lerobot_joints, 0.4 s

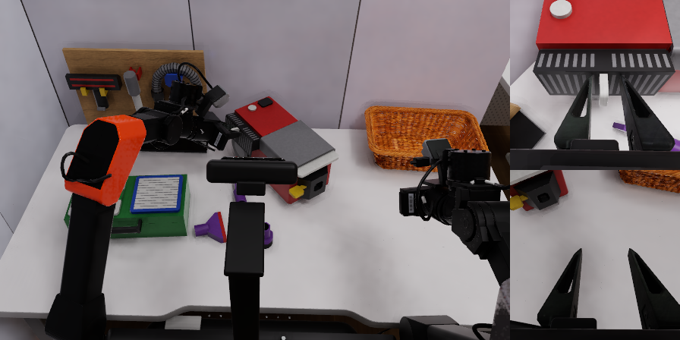R joints 4 56 -58 40 6 -5, 200 -310 210, 81 13 -58, 16 -99 0, 43. L joints -21 122 -94 4 -27 17, 473 58 124, 50 -71 -49, -82 -58 0, 25. Camera -385 -19 859, 70 2 -71, 3 -100 0
{"right_j1.pos": 3.6, "right_j2.pos": 55.6, "right_j3.pos": -58.3, "right_j4.pos": 39.5, "right_j5.pos": 5.9, "right_j6.pos": -5.5, "right_grip.pos": 46, "left_j1.pos": -20.7, "left_j2.pos": 122.1, "left_j3.pos": -94.0, "left_j4.pos": 4.1, "left_j5.pos": -27.4, "left_j6.pos": 17.3, "left_grip.pos": 27}

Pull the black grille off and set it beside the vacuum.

{"right_j1.pos": 3.6, "right_j2.pos": 55.6, "right_j3.pos": -58.3, "right_j4.pos": 39.5, "right_j5.pos": 5.9, "right_j6.pos": -5.5, "right_grip.pos": 48, "left_j1.pos": -20.7, "left_j2.pos": 122.4, "left_j3.pos": -94.5, "left_j4.pos": 3.9, "left_j5.pos": -27.2, "left_j6.pos": 17.1, "left_grip.pos": 0}
